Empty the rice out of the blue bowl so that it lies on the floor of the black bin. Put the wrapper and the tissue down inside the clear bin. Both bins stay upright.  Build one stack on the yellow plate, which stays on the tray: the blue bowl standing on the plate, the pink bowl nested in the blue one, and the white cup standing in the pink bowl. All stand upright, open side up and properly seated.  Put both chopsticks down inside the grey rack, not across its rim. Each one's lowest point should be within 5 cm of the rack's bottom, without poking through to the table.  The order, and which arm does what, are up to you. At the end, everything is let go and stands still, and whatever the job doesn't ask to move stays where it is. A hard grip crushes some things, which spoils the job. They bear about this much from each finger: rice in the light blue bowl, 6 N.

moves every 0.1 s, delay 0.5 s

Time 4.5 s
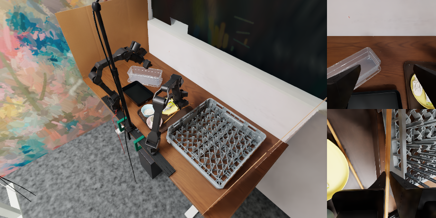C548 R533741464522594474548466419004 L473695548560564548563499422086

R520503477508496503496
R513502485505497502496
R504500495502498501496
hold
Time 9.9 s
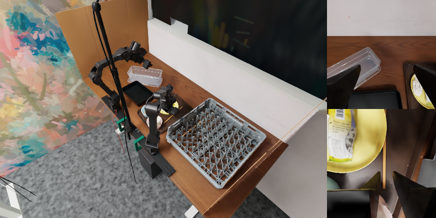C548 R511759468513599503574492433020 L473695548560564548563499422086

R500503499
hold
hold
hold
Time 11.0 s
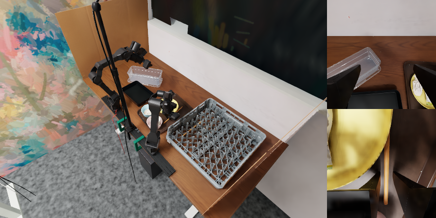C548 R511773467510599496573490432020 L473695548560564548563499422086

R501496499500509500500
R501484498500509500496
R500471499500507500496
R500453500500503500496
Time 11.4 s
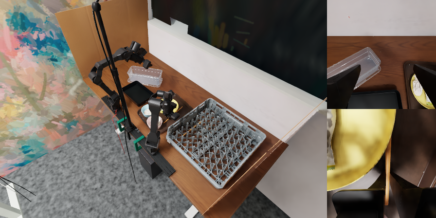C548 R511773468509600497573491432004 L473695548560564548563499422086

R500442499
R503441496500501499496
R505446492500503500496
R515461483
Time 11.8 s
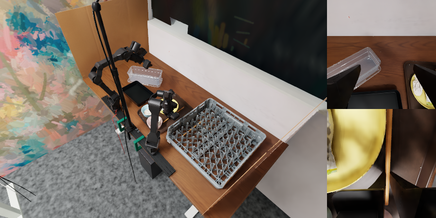C548 R511768467509599496566491425004 L473695548560564548563499422086

R522475474501500500496
R533492462
R539500455501498501496
R544504450501500502496
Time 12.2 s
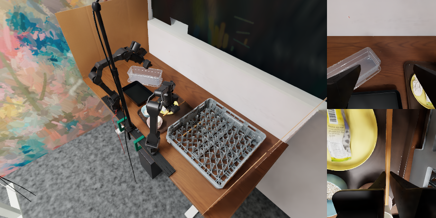C548 R512748467509599495564490424004 L473695548560564548563499422086

R544505450502500502496
R544505449
R544504449502500500496
R538504456
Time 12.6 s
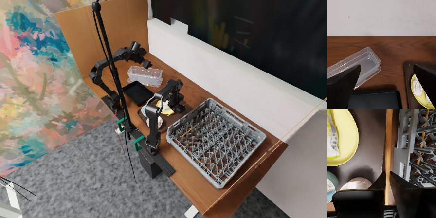C548 R524740453508600496564492423004 L473695548560564548563499422086

R533504463502500500496
R522502476
R514500485
R505500494
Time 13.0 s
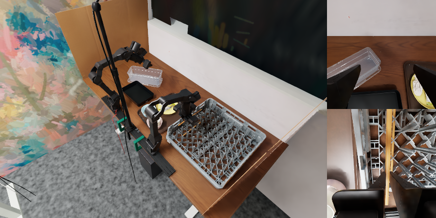C548 R539742435505600499563496423004 L473695548560564548563499422086

R502499498
hold
hold
hold
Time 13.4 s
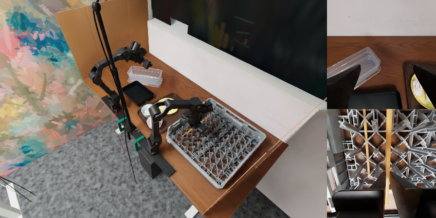C548 R551744422504600502563499423004 L473695548560564548563499422086

hold
R500504500500499501496
R500509500499499502496
R500521499498500503496
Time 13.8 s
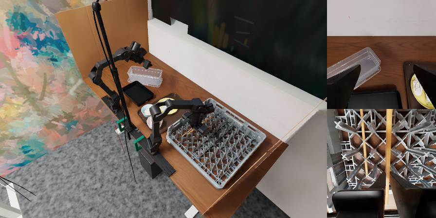C548 R551744421504600502563499422004 L473695548560564548563499422086

R500530499497500503496
R500535501498500502496
R501535500
R500526500
R500516500
R501506500
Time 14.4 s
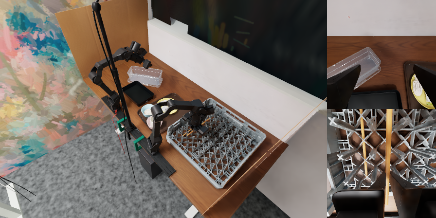C548 R551751421500600500564500423004 L473695548560564548563499422086

R499503499
hold
hold
hold
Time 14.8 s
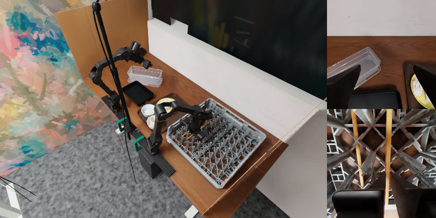C548 R551761421500600500564500423004 L473695548560564548563499422086

hold
hold
R500500500500500500514 L502504495499500500482
R500499500500500500509 L504509490498500501482
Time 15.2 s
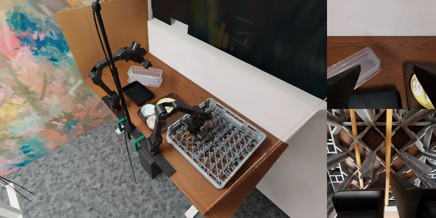C548 R551762421499600499564500423004 L473695548560564548563499422086

R500494500500500500508 L509520478496500503494
R500488501 L512529468494500504508
R500473500 L516539458492499506500
R499462500500500499500 L518544452491499507500
R499452500502500494500 L520546449492500508500
R499449499504500490500 L520548449492501509500
R501456500506500484500 L520547449492500509500
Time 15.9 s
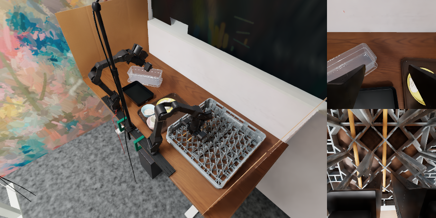C548 R551760421500600499564499423013 L476703540558569544562497422069

R501466500507500481500 L520546448493500509500
R500479500505500485500 L520546448494499510500
R500486501503500490500 L520546448494499510500
R500494500501500496500 L518540455495498509500
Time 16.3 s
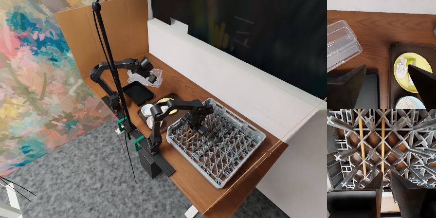C548 R552742421507600501564496423013 L483721520550579535563495422068

L515535461497499508500
L511523474498499505500
L507515484499499504500
L503506493
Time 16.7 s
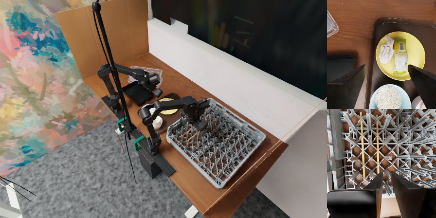C548 R552733421526596508562490422013 L490737501540587529564497423068

L501502497
hold
hold
hold
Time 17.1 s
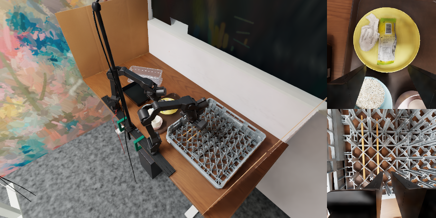C548 R552732421529595509562489422013 L495750488530592526565500424068

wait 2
L502505501
L503510503500501500500
L507522506500503499500
L510532509500504500500
L512537510500503500500
L512537510
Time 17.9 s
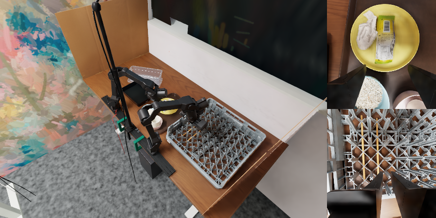C548 R552732421528595509562489422013 L496751487529592526565501424068

L509527507
L506517505
L503506503
L500503501
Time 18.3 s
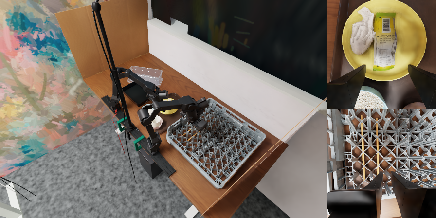C548 R552732421528595509562489422013 L500762490530592525562501422068

hold
hold
hold
L500500501500501500460
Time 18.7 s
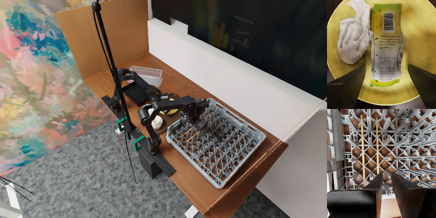C548 R552732421528595509562489422013 L502770492531592525562501422068

L501500500500501500460
L500501500500500500460
L500500500500500500460
L499500500500500500460
L500500500500500500460
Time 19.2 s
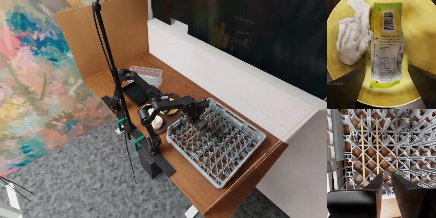C548 R552732421528595509562489422013 L502770492530592525562501422054

L500494500
L500490500
L499476502
L498466503
